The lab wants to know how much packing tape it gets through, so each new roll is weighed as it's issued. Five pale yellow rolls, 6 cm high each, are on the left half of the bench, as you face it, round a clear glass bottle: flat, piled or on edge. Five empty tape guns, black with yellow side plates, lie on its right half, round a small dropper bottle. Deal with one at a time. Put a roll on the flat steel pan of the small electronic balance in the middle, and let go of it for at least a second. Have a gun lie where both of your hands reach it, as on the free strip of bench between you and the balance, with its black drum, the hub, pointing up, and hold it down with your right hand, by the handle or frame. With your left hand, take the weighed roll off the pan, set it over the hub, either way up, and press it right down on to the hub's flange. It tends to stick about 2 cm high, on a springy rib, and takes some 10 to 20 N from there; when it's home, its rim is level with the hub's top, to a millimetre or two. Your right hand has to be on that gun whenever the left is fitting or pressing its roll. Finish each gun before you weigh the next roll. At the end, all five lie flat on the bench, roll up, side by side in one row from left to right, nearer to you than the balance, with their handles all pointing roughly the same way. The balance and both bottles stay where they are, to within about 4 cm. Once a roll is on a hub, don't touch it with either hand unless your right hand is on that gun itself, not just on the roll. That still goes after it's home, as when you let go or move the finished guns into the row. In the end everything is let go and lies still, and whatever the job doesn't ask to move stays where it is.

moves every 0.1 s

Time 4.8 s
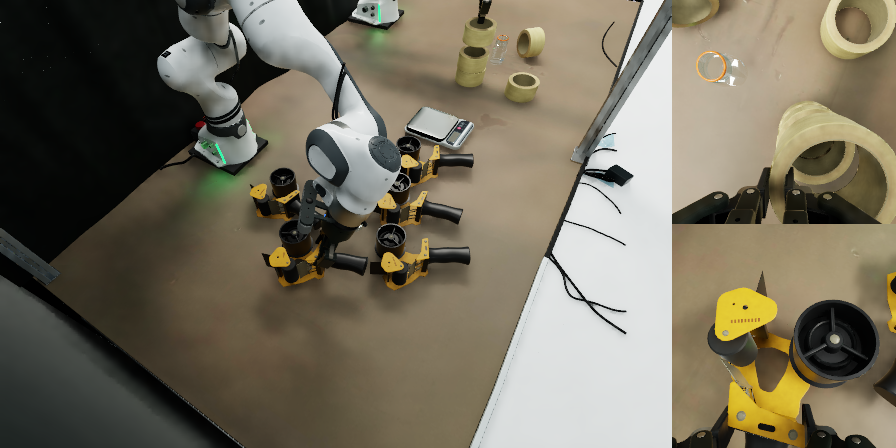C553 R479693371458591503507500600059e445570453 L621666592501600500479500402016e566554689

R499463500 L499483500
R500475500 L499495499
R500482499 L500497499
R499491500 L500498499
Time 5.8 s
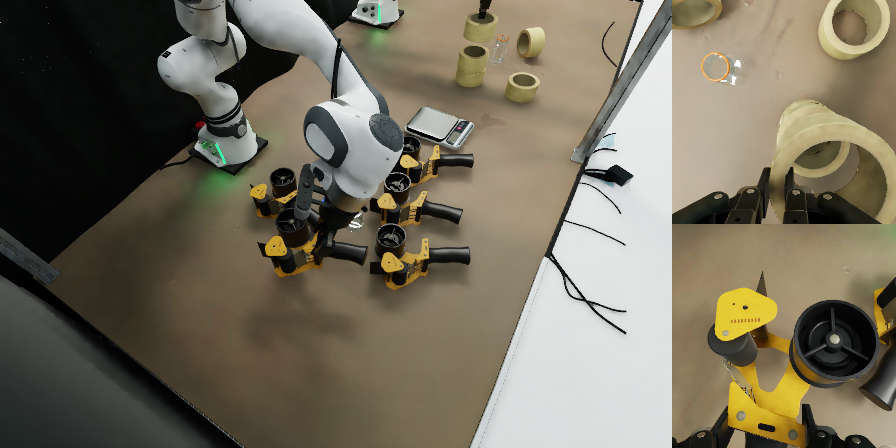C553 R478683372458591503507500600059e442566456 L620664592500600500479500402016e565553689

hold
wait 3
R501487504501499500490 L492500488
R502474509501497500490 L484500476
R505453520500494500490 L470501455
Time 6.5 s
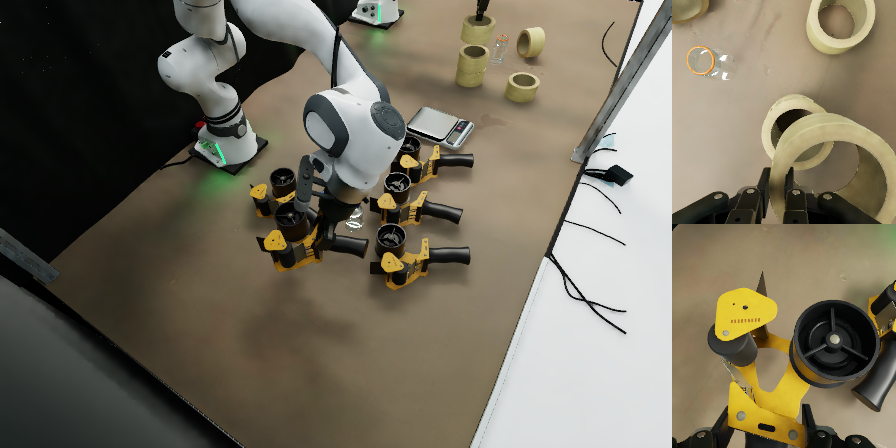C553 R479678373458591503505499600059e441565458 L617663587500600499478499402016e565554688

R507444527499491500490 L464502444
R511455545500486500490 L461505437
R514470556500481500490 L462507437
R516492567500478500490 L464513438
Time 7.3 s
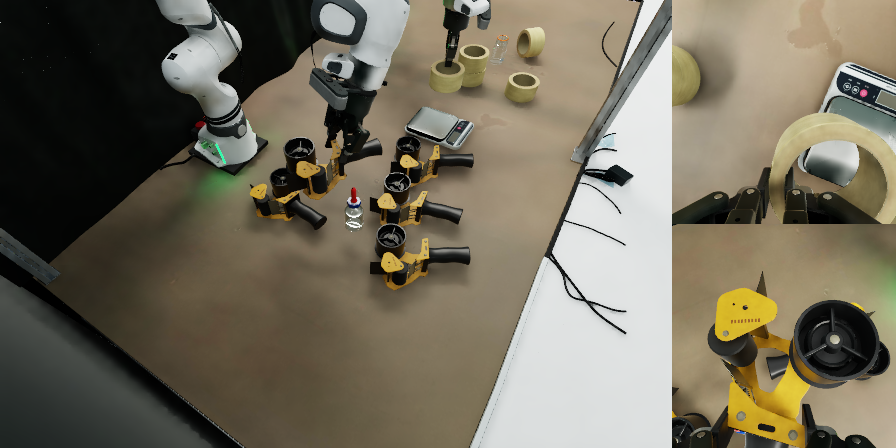C553 R492658422464590477446499584059e417549487 L582677536499600500478500402016e570580653

R517501567500475499490 L478533459
R518501567499475499490 L486533472
R518501568499475499490 L490533479
R518500568500474500490 L494531487
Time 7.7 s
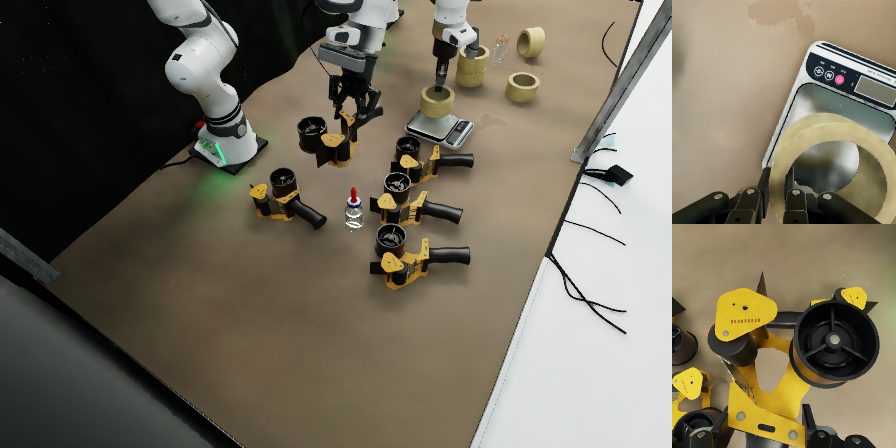C553 R500658452475590465418500557059e408548495 L576691526499600501479500402016e568595642

R519500568500474500490 L496528488
R519500568501474499490 L498521493
R519501568501473499490 L499515496
R518501568501473499490 L500507498500500499524
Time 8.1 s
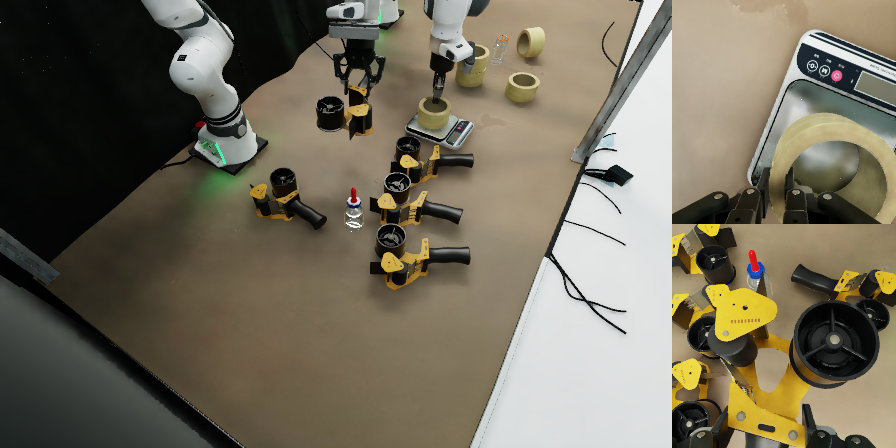C553 R508658481492591458402500519059e403548499 L575699524499600501479500402016e567601639

R519501568500473500490 L500504498500500499525
R521503569500473500490 L500502499500500499525
R523504568500473500490 L500503500500500499517
R526507566500472500490 L500493500500500499508
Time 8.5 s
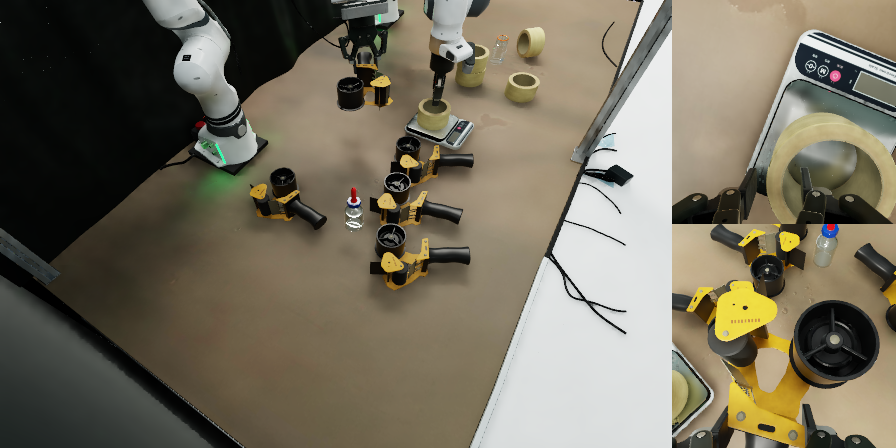C553 R516659510509590458403499478059e406549501 L575699523499600500479500402041e567601639

R527508566500472500490 L500483500
R529511566501473499490 L500478501
R531514565501473500490 L498481503
R533517563500473500490 L498494502
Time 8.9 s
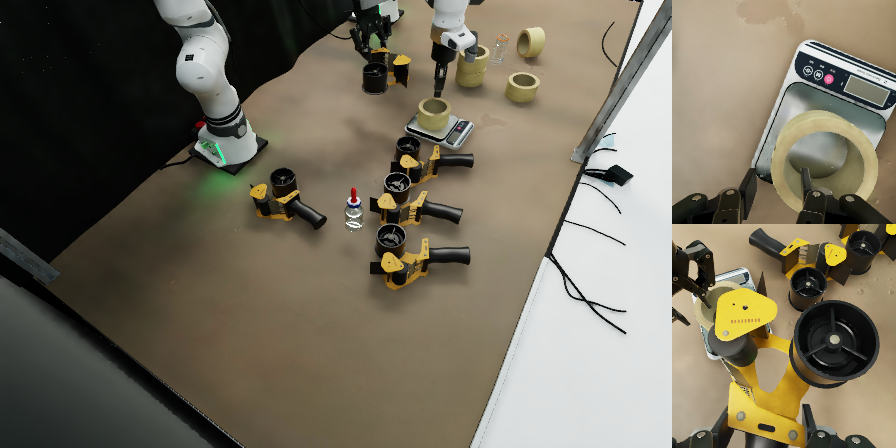C553 R528664538525591466420499440059e419550503 L575690523500600500479500402041e566598640

R534519563500474500490 L499501501
R535519563501475499490 L499504501
R534519563501475500490 L499503500
R534519563501475500490 L499503500
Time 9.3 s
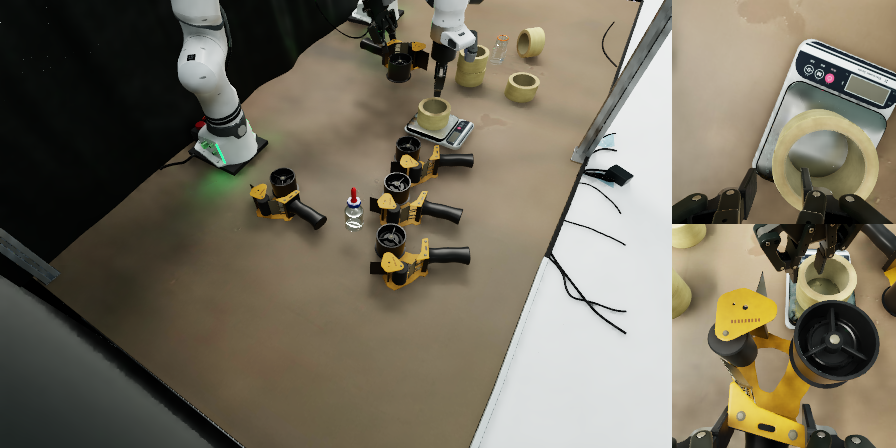C553 R541672564536591478449499414059e439557506 L575690523500600500479500402041e566598640

R534519564501476500490 L499503500
R535519564501476499490 L500502500
R535519564501476500490
R535519565501476500490
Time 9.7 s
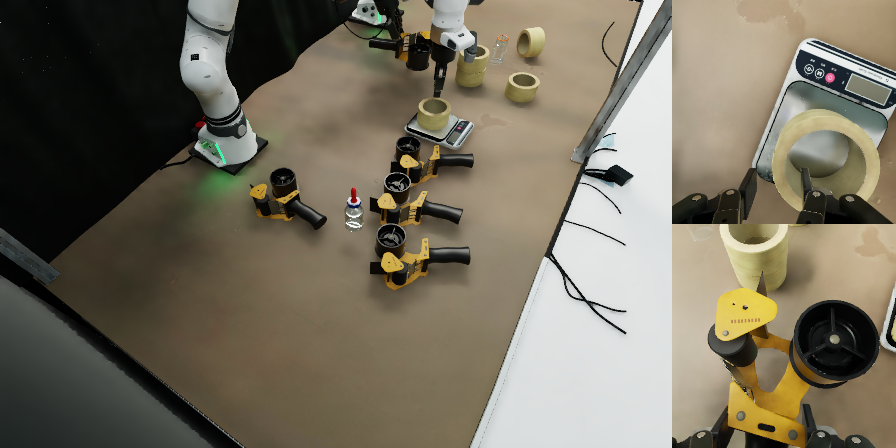C553 R554681590541591493484499401059e457571512 L575691523500600500479500402041e566598640

R535519564501477500490
R535518565501477500490
R534518566501477500490
R533518563501479500490
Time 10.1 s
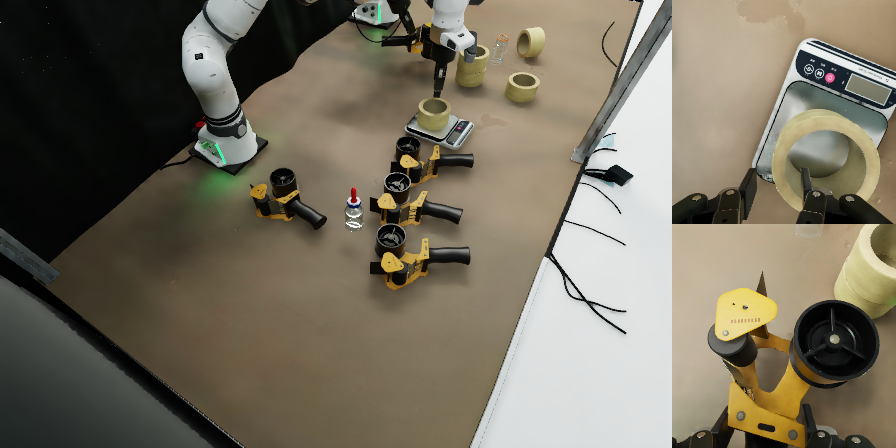C553 R568689616542591507519499402059e470592522 L575691523500600500479500402041e566598640

R532518559501480500490
R524520546501485501490
R519522535501489501490
R510520518501495500490
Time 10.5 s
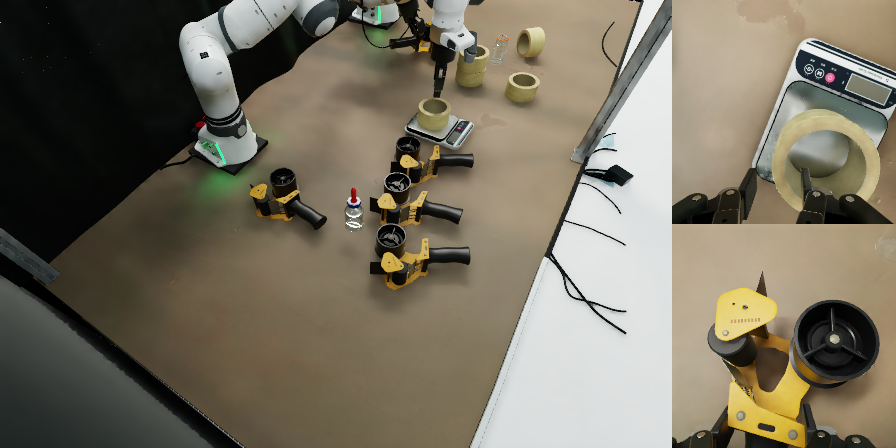C553 R576699633539591515539499408059e474615533 L575691523500600500479500402041e566598640

R506516510502498500490
R502511501
R503508501
R501507502
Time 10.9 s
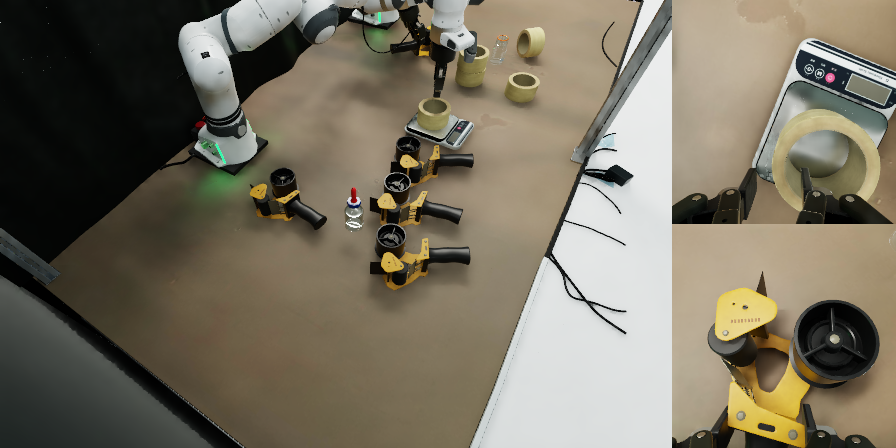C553 R577704634539591516540499408059e474620535 L575691523500600500479500402041e566598640

R501508502
R501504502
R502501501
R502500501
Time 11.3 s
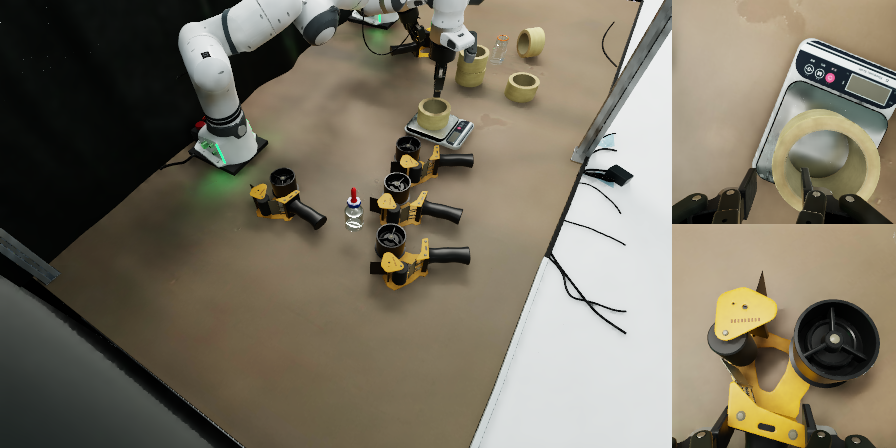C553 R577705634539591516540499408059e474622535 L575691523500600500479500402041e566598640

R502500501
hold
hold
hold
L499507500
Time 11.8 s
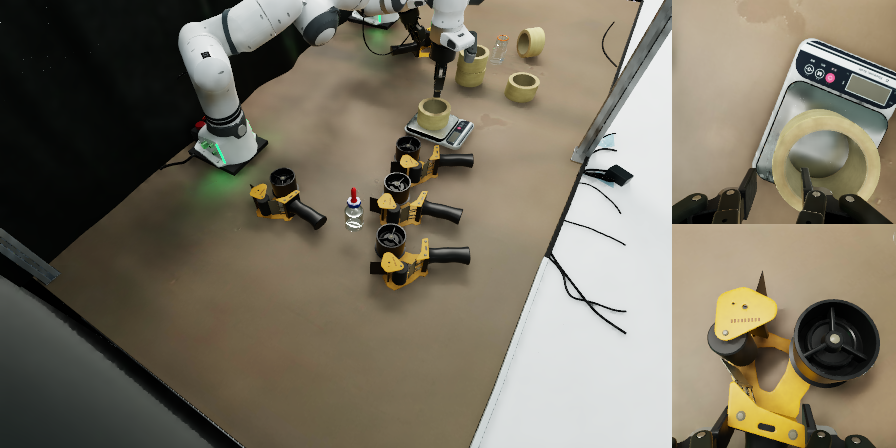C553 R577705634539591517540500408059e474622535 L575691524500600500479500402041e566598640

R500501501 L499514501
L499518500
L500517499
L500513499
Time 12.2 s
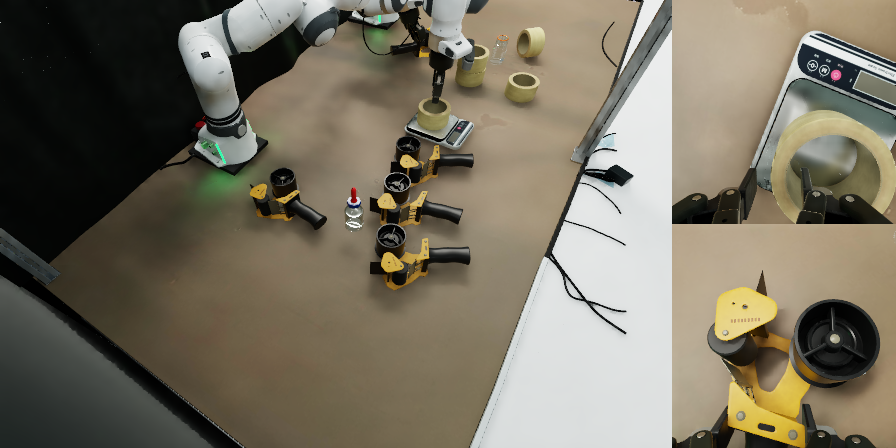C553 R577705634539591517540500408059e474622535 L574698524500600500479500402041e566599639

L500511499
L499507499500500500460
L500502499500500500460
L500499499500500500461
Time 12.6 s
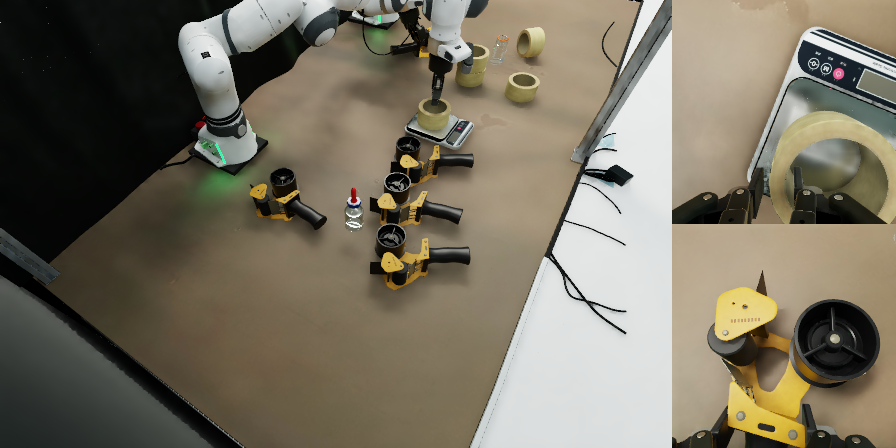C553 R577705634539591517540500408059e474622535 L574700524500600500479500402024e567600639

L500500499500500500471
L500500500500500500481
L499501500500500500484
L500490501500500500484
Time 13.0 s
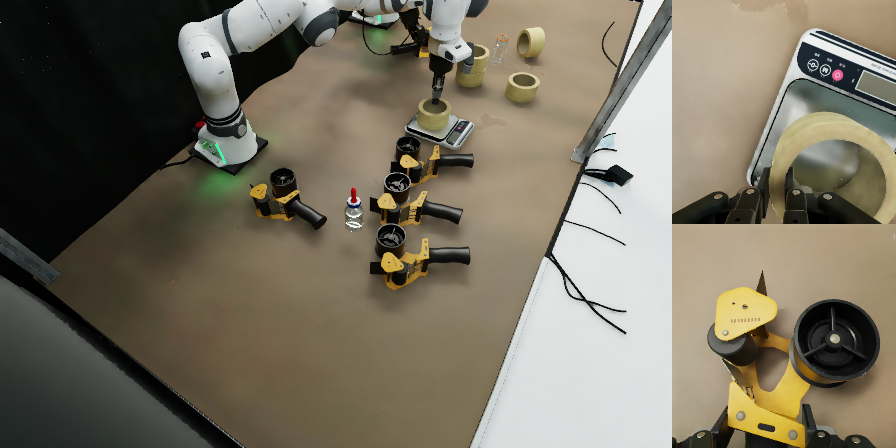C553 R577705634539591517540500408059e474622535 L574699524500600500479500402016e567599639

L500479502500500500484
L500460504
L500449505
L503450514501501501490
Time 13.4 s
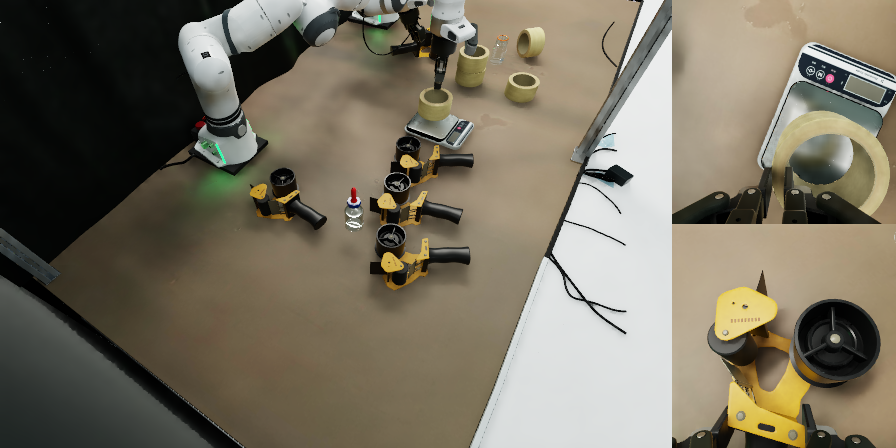C553 R577706634539591517540500408059e474622535 L575683525501600500479500402010e566592643

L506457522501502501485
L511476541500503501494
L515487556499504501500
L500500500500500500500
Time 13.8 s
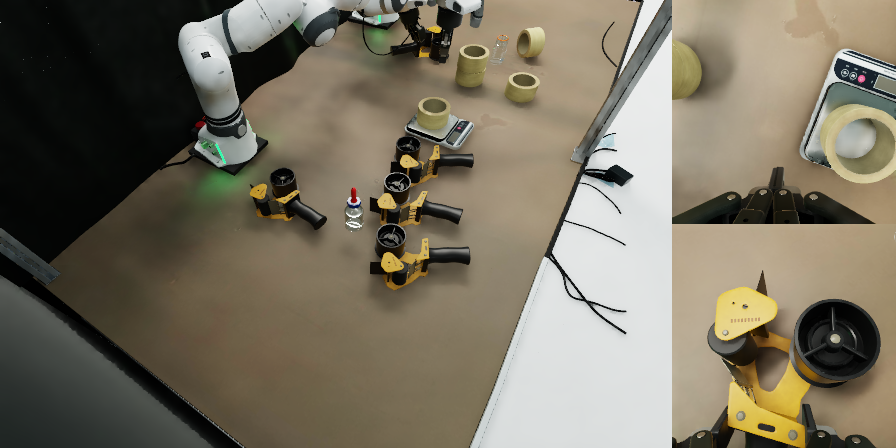C553 R577706635539591517540500408059e474622535 L579673540500600501475501403000e568576655

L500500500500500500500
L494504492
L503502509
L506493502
